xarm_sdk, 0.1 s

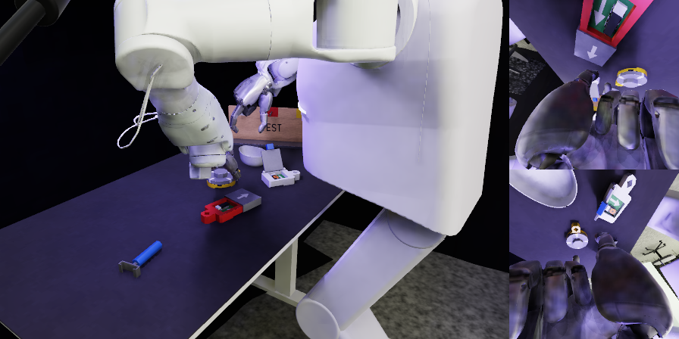R 451 -84 147, -5 11 -99, -73 -69 -4, 60, tips -51 -63 201, -49 -132 200, -21 -78 99, -1 -80 94, 19 -83 88. L 367 80 79, -5 -40 -91, 86 -49 17, 26, tips -31 85 198, -30 119 198, -12 79 104, 7 80 96, 27 82 87. Camera -261 777 498, 57 -72 -40, -78 -62 0
right.set_servo_cartesian([450.8, -84.2, 146.7, -177.7, 6.6, -46.3])
right.set_gripper_position(533)
right.move_thumb(-51.0, -62.7, 200.9)
right.move_index(-48.8, -131.7, 200.5)
right.move_middle(-21.1, -77.7, 99.5)
right.move_ring(-0.9, -80.1, 93.9)
right.move_little(18.9, -82.5, 87.7)
left.set_servo_cartesian([367.3, 80.4, 78.9, 169.5, 21.7, 56.4])
left.set_gripper_position(234)
left.move_thumb(-30.7, 84.6, 198.3)
left.move_index(-29.6, 118.7, 198.1)
left.move_middle(-12.2, 78.6, 103.9)
left.move_ring(7.2, 80.4, 95.7)
left.move_little(27.1, 82.5, 87.4)

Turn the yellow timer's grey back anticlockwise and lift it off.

right.set_servo_cartesian([489.2, -57.7, 113.4, -178.8, 14.6, -58.6])
right.set_gripper_position(850)
right.move_thumb(-55.7, -49.0, 200.0)
right.move_index(-56.3, -148.2, 199.6)
left.set_servo_cartesian([397.4, 63.6, 82.8, 164.8, 12.2, 38.5])
left.set_gripper_position(387)
left.move_thumb(-33.0, 80.1, 200.0)
left.move_index(-31.6, 124.7, 200.0)
